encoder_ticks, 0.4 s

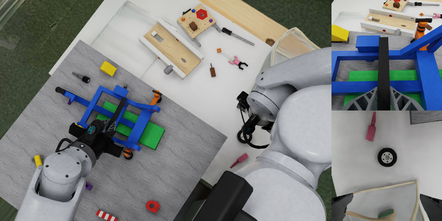R joints -9 25 -55 -143 -20 41 43, 47 -299 196, -5 -3 -100, 99 -13 -5, 66. L joints 25 -52 13 -97 -54 19 -14, 359 -66 217, 11 -70 -70, -99 -15 0, 12. Camera 124 22 1240, 13 -19 -97, -83 -56 0
1942,2338,1428,426,1822,2511,2540,66,2332,1452,2197,949,1434,2261,1884,12

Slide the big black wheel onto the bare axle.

2041,2282,1207,426,1560,2528,2611,67,2332,1452,2197,949,1434,2261,1884,0
